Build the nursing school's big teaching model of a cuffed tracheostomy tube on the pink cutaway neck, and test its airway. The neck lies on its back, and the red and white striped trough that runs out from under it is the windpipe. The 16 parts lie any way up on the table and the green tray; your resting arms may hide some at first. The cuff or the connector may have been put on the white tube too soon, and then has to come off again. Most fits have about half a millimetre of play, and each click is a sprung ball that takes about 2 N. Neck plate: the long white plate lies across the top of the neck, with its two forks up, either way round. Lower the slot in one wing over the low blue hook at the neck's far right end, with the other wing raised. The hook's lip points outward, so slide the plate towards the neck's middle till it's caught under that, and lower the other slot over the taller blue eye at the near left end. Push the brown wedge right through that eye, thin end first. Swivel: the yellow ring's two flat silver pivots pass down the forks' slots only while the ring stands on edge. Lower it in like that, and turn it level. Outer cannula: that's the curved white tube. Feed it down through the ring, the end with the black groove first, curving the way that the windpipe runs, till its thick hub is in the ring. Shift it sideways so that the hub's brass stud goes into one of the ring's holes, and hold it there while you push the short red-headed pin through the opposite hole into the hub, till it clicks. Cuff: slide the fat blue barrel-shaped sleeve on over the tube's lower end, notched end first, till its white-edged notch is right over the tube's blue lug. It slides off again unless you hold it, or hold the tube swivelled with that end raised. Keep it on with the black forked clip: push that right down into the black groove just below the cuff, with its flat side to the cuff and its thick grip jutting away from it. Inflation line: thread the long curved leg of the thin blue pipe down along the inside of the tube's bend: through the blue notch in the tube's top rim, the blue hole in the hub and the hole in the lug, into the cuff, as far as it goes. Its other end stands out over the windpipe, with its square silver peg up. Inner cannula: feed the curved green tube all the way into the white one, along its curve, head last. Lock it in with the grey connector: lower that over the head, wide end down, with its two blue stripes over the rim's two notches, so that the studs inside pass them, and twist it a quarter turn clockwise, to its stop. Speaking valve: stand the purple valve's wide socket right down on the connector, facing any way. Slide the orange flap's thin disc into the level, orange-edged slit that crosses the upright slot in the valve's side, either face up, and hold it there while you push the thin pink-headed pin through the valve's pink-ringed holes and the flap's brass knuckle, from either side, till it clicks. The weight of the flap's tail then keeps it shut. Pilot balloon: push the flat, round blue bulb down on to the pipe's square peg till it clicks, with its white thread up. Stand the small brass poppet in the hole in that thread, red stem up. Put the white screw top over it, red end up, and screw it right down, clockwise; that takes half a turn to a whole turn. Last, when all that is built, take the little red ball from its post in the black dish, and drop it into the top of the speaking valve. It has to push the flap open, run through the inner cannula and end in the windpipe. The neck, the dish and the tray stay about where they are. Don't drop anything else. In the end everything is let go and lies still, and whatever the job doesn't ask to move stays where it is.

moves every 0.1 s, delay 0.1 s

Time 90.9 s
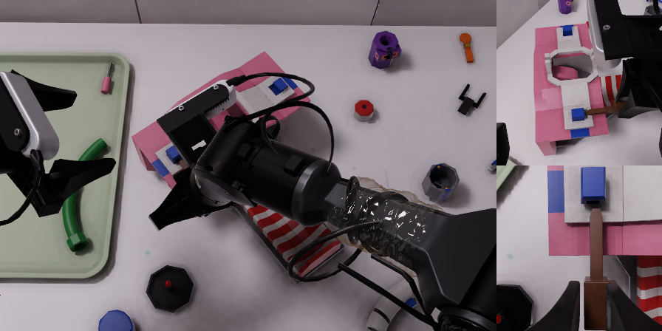C565 R483685327478594528580501561013 L453650328572553546554499416087

R499501498
R499501498
hold
hold
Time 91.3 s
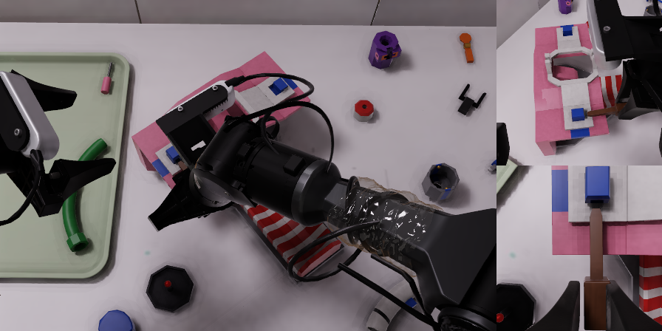C565 R482685327477594527579501561013 L453650328572553546554499416087

hold
R501500500
R501500500499501500490
R500500503
R498500505
R497500506
R498500506
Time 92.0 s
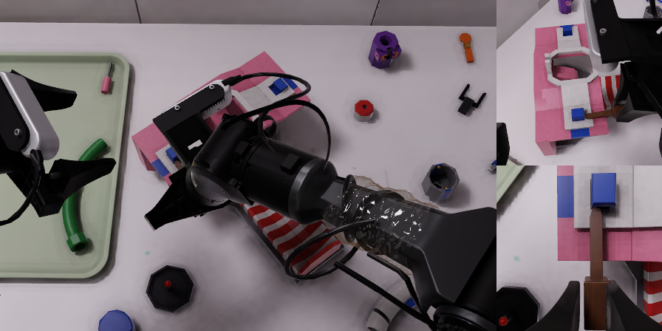C565 R481686327477594526579502561013 L453650328572553546554499416087

R497500507
R496499509
R495499511
R494499513
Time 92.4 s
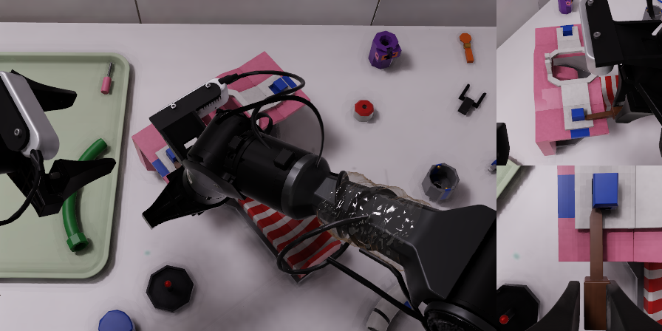C565 R481685327479595524579502561013 L453650328572553546554499416087

R500500500500500500490
hold
hold
hold
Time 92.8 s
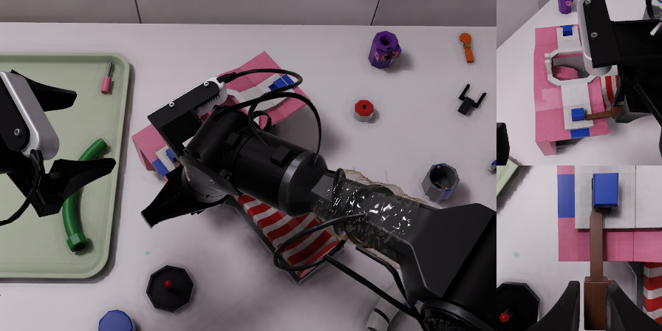C565 R481685327480595524579502561013 L453650328572553546554499416087

R503500502502501501490
R506500501503501502490
R508500501504501502490
R507499501503501501490
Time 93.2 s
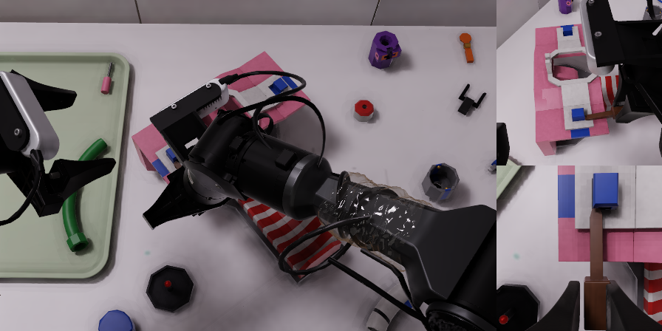C565 R481686327478594525579502561013 L453650328572553546554499416087

R506498500
R505498500
R505498500
R505498500
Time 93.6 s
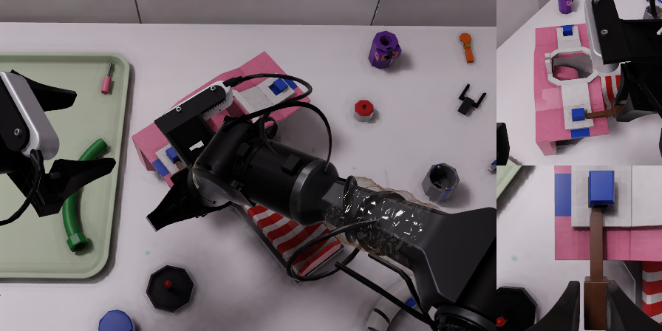C565 R481686327476593527579502561013 L453650328572553546554499416087

R505498500
R504498500
R503499500
R503500500
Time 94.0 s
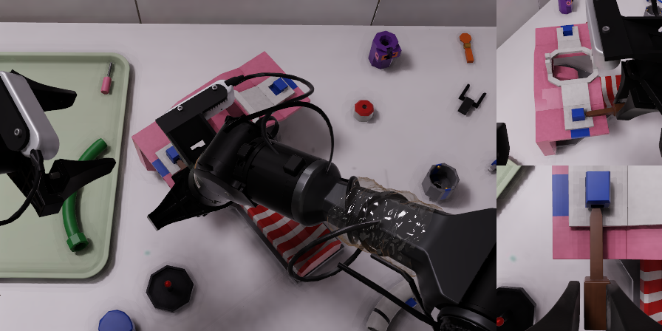C565 R482685327476593528579502561013 L453650328572553546554499416087

R503500499
R502500499
hold
hold
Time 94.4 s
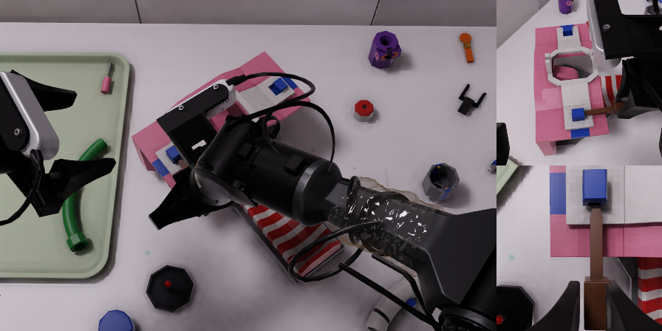C565 R482685327477593528579501561013 L453650328572553546554499416087

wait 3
R499501499
hold
R498501501
R496502503
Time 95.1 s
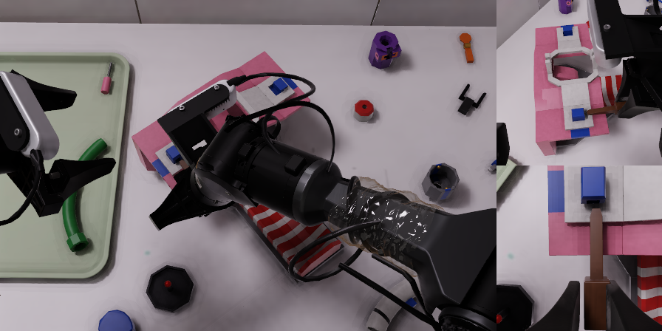C565 R483685327478593528580501561013 L453650328572553546554499416087

R495502505
R493501507
R493501507
R493502507
R493502507
